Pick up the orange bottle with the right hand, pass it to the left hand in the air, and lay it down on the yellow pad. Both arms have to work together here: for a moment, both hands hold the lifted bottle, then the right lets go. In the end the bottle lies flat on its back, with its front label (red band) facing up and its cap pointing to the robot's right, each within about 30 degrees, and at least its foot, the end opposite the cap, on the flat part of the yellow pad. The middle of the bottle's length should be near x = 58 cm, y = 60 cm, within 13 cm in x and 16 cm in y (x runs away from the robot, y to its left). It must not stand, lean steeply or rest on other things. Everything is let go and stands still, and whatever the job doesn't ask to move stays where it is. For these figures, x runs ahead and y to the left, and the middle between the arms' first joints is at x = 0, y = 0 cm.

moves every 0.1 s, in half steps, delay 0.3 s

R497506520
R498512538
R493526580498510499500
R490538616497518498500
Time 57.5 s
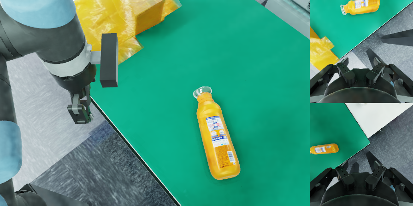C565 R551635229499600500509500400085 L462633316500600501505501400085

R487552656496536495500
R485564685495552492500
R482572705494564491500
R481580716493574489500
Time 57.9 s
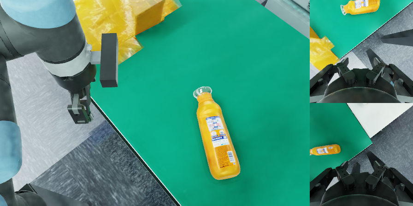C565 R551636235499600500507500400085 L462633316500600501505501400085

R477586721491578488500
R476590722491582488500
R477594721491584488500
R477598721491586488500
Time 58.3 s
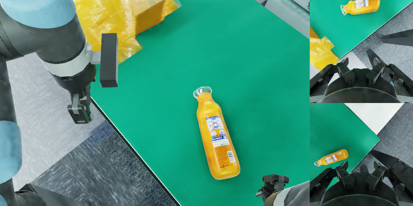C565 R549645261502600497481497402085 L462633316500600501505501400085

R477604718489588487500
R478610716489592487500
R479618710488598485500
R480624706488604485500
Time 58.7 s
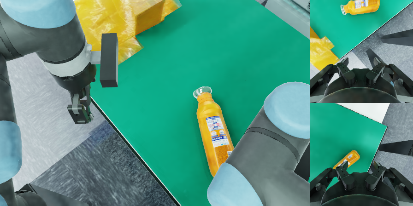C565 R547655287505600492448496415085 L462633316500600501505501400085

R480628682488604485500
R481630662488602485500
R485626624490580489500
R489620594492560490500
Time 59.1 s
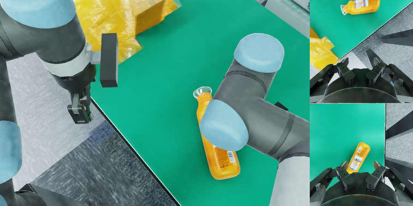C565 R546667310506599486422496437085 L462633316500600501505501400085

R492600559494538494500
R494580534495522497500
R495554516497512498500
R496534507
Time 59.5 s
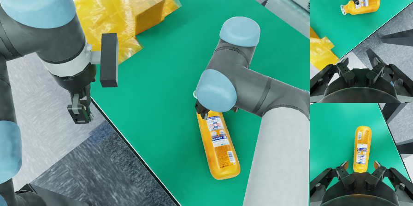C565 R544683330505598480403499474085 L462633316500600501505501400085

R498520503
R497512501
R498508499
R498504499
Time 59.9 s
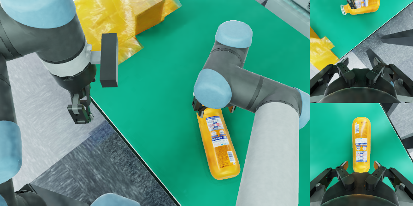C565 R543690333504597478402500481085 L462633316500600501505501400085

hold
hold
hold
hold
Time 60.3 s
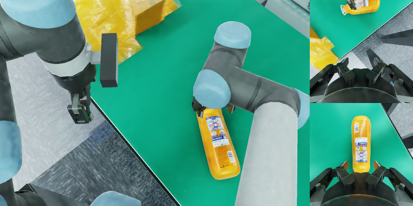C565 R543691333504597478402500482085 L462633316500600501505501400085

R499512497
R499524495
R500544493
R500560488
R502572482
R504578479
R506574471
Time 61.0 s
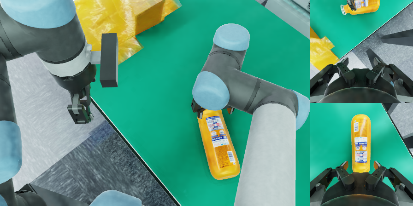C565 R543694332505597478402500482085 L462633316500600501505501400085

R508568465
R510556457
R511546451
R511534451
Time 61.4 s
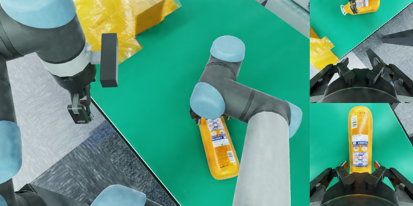C565 R543702330505597478402500481085 L462633316500600501505501400085

R512520453
R511510462
R511502471
R507498481502500501460
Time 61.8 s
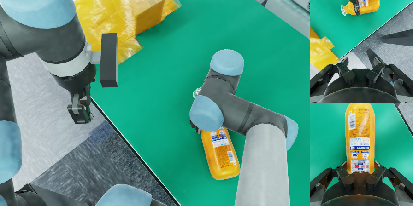C565 R544708325504597477402500481085 L462633316500600501505501400085

R507496488502500501460
R504494493502500501460
R505494496
R504496498500500500460
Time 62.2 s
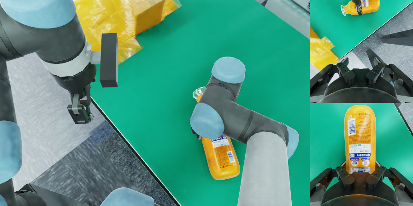C565 R544710322504597477402500481085 L462633316500600501505501400085

R504496498500500500460
R504496498500500500460
R503496499
hold
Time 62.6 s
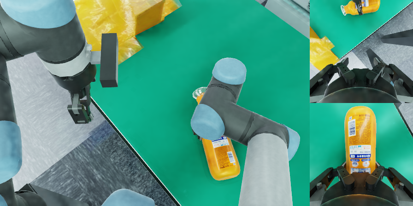C565 R545710321504597477402500481081 L462633316500600501505501400085

hold
hold
hold
hold
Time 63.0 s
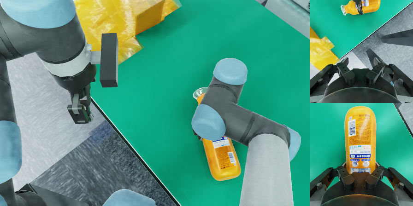C565 R545709321504597477402500481080 L462633316500600501505501400085

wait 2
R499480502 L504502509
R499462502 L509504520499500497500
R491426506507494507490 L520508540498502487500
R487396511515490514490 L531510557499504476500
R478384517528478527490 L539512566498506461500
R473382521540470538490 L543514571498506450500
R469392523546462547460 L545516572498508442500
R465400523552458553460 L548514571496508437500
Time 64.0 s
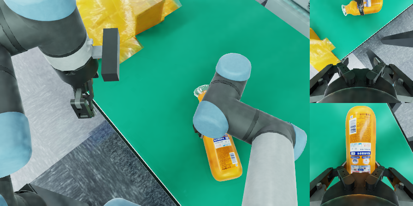C565 R544702321502598480402498479079 L464634320504600500504500400085

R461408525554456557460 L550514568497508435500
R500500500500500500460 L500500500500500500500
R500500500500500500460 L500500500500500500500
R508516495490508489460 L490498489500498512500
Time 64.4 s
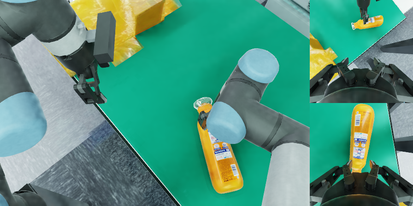C565 R541688325486599497408486464055 L470636328527596498501498400085

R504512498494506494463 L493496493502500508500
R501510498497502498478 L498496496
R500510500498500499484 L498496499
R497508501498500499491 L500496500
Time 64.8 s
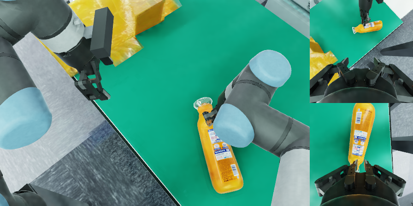C565 R540685325482598500409484461019 L471636330531595498501497400085

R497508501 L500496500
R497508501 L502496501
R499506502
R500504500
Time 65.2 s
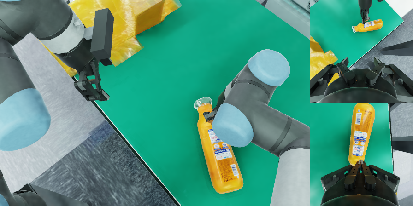C565 R541685325483599500409484462001 L471636329530595498501498400085

hold
hold
hold
hold
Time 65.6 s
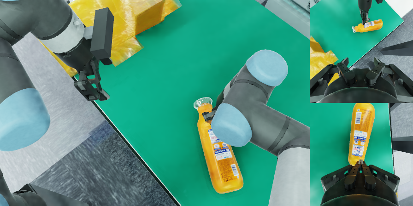C565 R540686325483599499409484462001 L471636330530595498501498400085

R503504499497502498540
R504508498494506494540
R508514495485510486540
R509518494479516478540
R511520490473520472540
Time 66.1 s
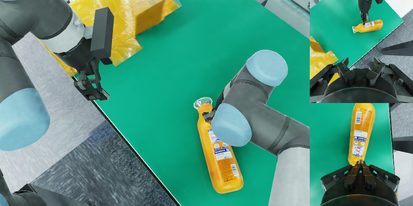C565 R540687325484599499409484462001 L471636330530595498501498400085

R511522490470522468540
R511520490471522471540
R510518492475520473540
R509516494480516479540
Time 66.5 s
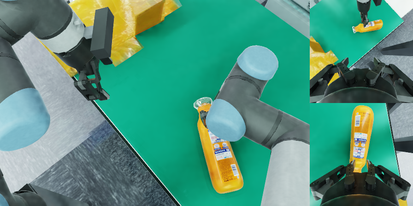C565 R542689324491599492406489468040 L471636330530595498501498400085

R506514494484512483531
R503510495489506491516
R502506497493504496506
R499504497
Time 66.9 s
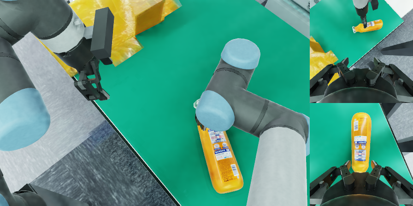C565 R543691323501598482403497477074 L471636330530595498501498400085

hold
hold
hold
hold
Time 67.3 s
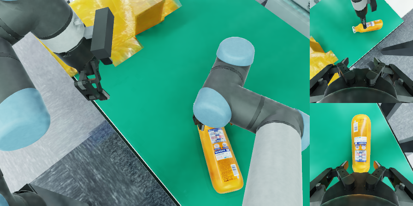C565 R543692323504598479402499479084 L471636330530595498501498400085

hold
hold
R501510498
R500522496
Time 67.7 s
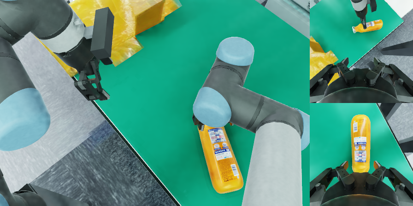C565 R543692323504597478402499480085 L471636330530595498501498400085

R501540491
R501558487
R504570482
R505576477
R507574469
R509568463
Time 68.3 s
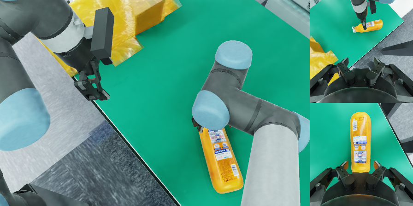C565 R543696322504598478402499480085 L471636330530595498501498400085

R510556457
R511546451
R511534451
R513524452
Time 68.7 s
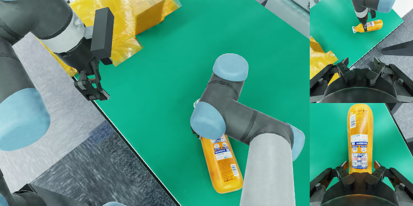C565 R543704320504598478402499479085 L471636330530595498501498400085

R510512461
R509506470
R507500481501500498460
R506498487501500498460
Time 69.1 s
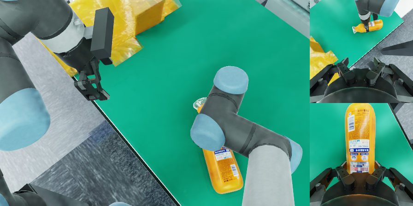C565 R544708315504597478402499479085 L471636330530595498501498400085

R505496491501500498460
R504496493
R503498495500500500460
R503498495500500500460
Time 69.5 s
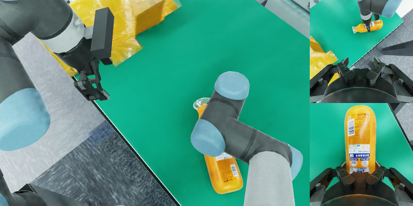C565 R545709312504597478402499479083 L471636330530595498501498400085

R504498498500500500460
hold
hold
hold
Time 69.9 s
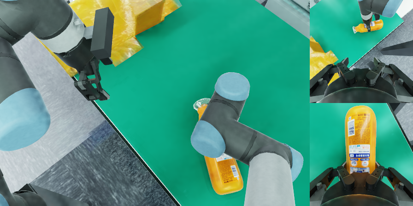C565 R545709311504597478402500479080 L471636330530595498501498400085

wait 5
R498480503 L503502507
R498462503 L505504515499500497500
R492426509507494507490 L513506529497500489500
R486394515515490514490 L520506540498502480500
R476384523527478528490 L527506547498504468500
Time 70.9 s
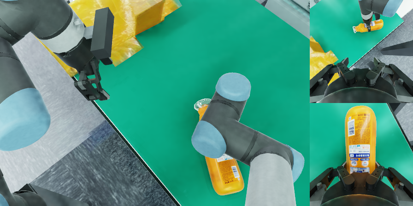C565 R546709311504597478402499479080 L471636330530595498501498400085

R472380527537470539490 L532506548497506458500
R467388534546464547490 L533506546498506454500
R464394536552460553490 L535506543498506450500
R460402539555458555490 L536506541496508449500
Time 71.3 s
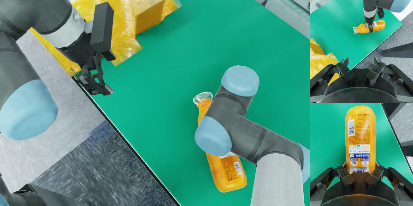C565 R545700312501598481403497477080 L472637333535594497500497400085

R456406541556456558490 L538506537497508447500
R452412543556456558490 L540506534497508447500
R450414547556456558490 L541504530497508447500
R448416550556456558490 L543504526497506447500
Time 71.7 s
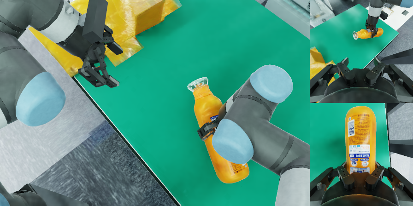C565 R540685317480598502411482458080 L477637339555584495497496400085

R447416552558456559490 L545504523497506447500
R447420556558456559490 L547506519496508449500
R446424558558456559490 L549506516496508449500
R446430558558456559490 L551506512496508449500
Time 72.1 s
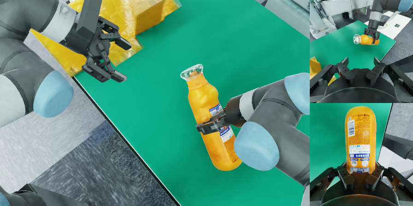C565 R534675322455588517426474437080 L482638343572569492493496400085

R445434560558458559490 L553506509496508449500
R445438560558458559490 L555508506497508447500
R445442560558458559490 L557508502497508447500
R447450556554460557490 L562510498497506451500
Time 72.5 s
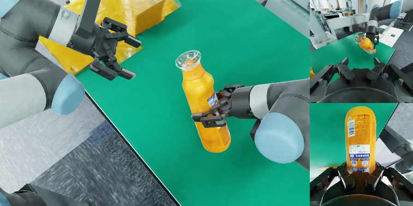C565 R527666329432569524447476419080 L489638345585552489489497401085

R448456555551462555490 L564512495497506456500
R449462553543468548490 L562512494498504468500
R450466554536472541490 L559512492499504478500
R456474548526482530490 L547510492498504487500
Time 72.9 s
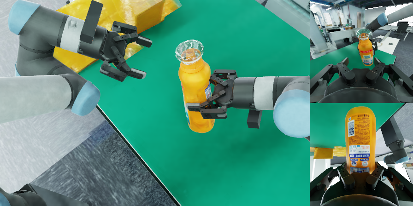C565 R520658335413544523468486406080 L496639346594532486486498401085

R462482540518488520490 L538508495500502493500
R472490530510494511490 L525504497
R481496519505496508490 L517502499
R488500512 L512500500
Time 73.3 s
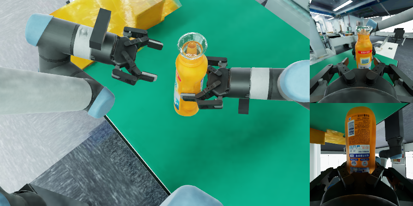C565 R515654341405525517481498402080 L502640345596522485484499401085

R493504507 L507500500
R495504504 L504500500
R496506502 L504500500
R496506502
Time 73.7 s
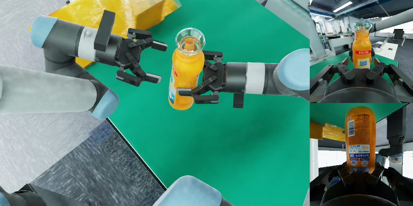C565 R512652344404522516484500401080 L504641345597521484484499401085

R499504502
hold
hold
hold
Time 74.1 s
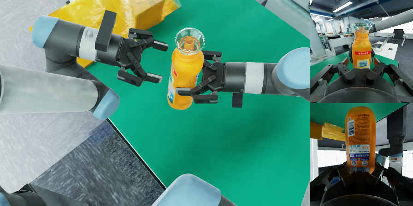C565 R512652344403521516484500401080 L505641345597521484484500401085

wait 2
L508502498
L519504495
L537508492
L551510489
L561512488
L568514488
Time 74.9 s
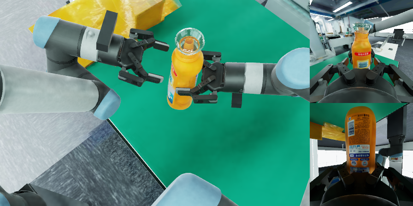C565 R512653344403520516484500401080 L506641345597521484484500401085

L566514489
L560512490
L550510491
L542508493
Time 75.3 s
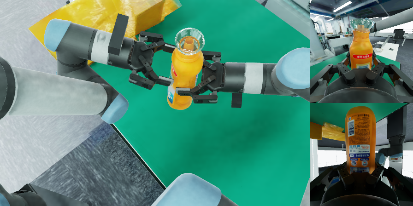C565 R512653344403520516484500401080 L513642344597521484484499401085

L529506494
L521504496
L513502498
L507502500
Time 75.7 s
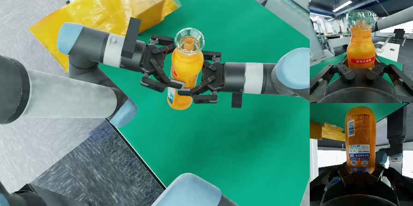C565 R512653344403520516484500401080 L519644343597521484484499401085

L503500499500500500460
L503500499500500500460
L500500500500500500460
hold
